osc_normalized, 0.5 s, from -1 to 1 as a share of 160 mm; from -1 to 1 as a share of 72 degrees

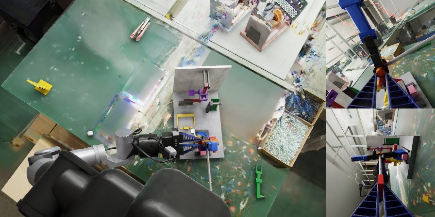R 156 -165 152, 82 57 2, 1 1 -100, 10. L 319 -12 154, 56 -83 0, -69 -47 -55, 20. Camera 118 25 1130, 24 15 -96, 53 -85 0

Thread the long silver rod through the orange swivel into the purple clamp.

[0.025, 0.020, 0.001, 0.000, 0.000, 0.000, 1.00, 0.000, 0.000, 0.000, 0.000, 0.000, 0.000, 0.74]
